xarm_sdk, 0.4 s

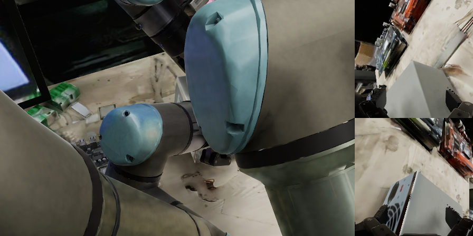R 645 -162 94, -30 -57 -77, -73 -38 57, 88. L 545 -171 101, 49 -65 -58, -55 29 -78, 88. Camera -4 5 719, 68 -7 -73, -18 -98 -7
right.set_servo_cartesian([645.1, -162.3, 94.4, 143.4, -17.4, -50.0])
right.set_gripper_position(850)
left.set_servo_cartesian([545.2, -170.5, 100.7, -126.5, -12.5, -134.2])
left.set_gripper_position(850)

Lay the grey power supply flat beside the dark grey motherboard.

right.set_servo_cartesian([644.2, -158.0, 89.8, 141.4, -18.9, -47.1])
left.set_servo_cartesian([551.2, -168.0, 100.3, -124.6, -13.7, -132.4])
